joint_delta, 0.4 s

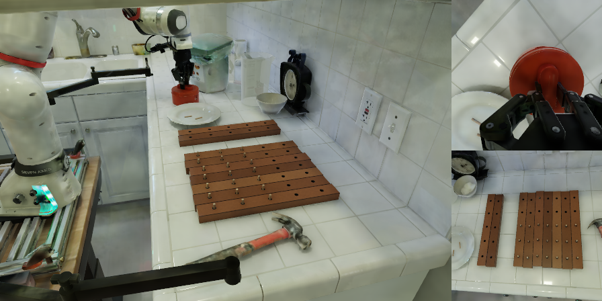R joints 23 25 25 -104 -15 127 96, 450 464 75, 1 0 -100, 66 75 1, 27. Camera 344 -796 500, 19 83 -52, 97 -23 0

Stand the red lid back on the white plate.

R493472508516519454486473
